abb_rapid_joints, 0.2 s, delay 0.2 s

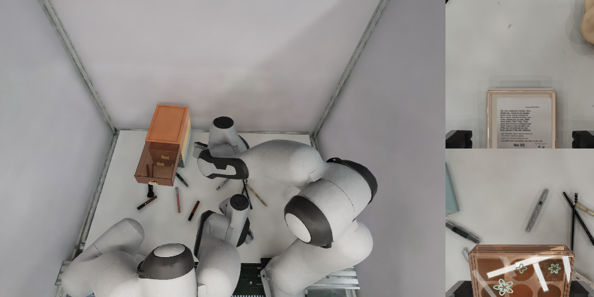R joints 40 -4 -4 -141 8 138 94, 378 -20 242, -4 9 -99, -33 -94 -7, 63. L joints 49 -46 -125 -137 -73 142 -99, 186 -110 43, 0 0 -100, 80 60 0, 77. Camera -165 -30 1181, 56 -2 -83, 0 -100 2
T_ROB_R: MoveAbsJ [39.6,-4.1,-3.7,-141.0,7.9,137.7,94.3], vmax, fine, tool0;
T_ROB_R: g_MoveTo 63.5;
T_ROB_L: MoveAbsJ [49.5,-45.8,-124.9,-136.8,-73.4,141.9,-98.7], vmax, fine, tool0;
T_ROB_L: g_MoveTo 77.3;

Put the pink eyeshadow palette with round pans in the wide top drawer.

T_ROB_R: MoveAbsJ [43.4,14.6,0.4,-111.4,2.7,125.7,98.7], vmax, fine, tool0;
T_ROB_R: g_MoveTo 61.1;
T_ROB_L: g_MoveTo 78.0;
